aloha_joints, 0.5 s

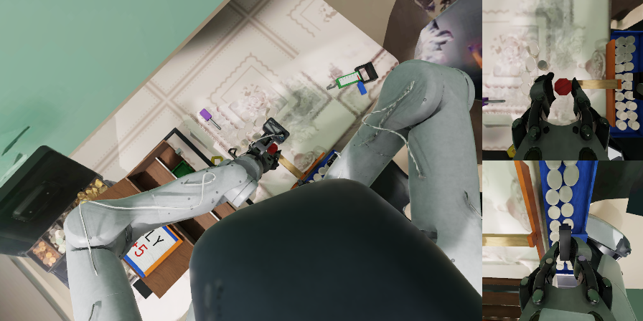R joints 13 -72 -68 -128 138 -10 -53, 177 -212 49, 12 -17 -98, -87 -49 -2, 19. L joints 23 -77 18 -88 21 23 -21, 342 -131 73, 32 -59 -74, -87 -49 1, 30. Camera 190 20 1054, 15 -5 -99, -32 -95 0
[0.395, -1.351, 0.314, -1.537, 0.372, 0.403, -0.367, 0.25, 0.229, -1.249, -1.193, -2.240, 2.404, -0.182, -0.927, 0.16]

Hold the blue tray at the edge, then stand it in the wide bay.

[0.362, -1.320, 0.295, -1.532, 0.358, 0.362, -0.374, 0.00, 0.229, -1.249, -1.193, -2.240, 2.404, -0.182, -0.927, 0.00]
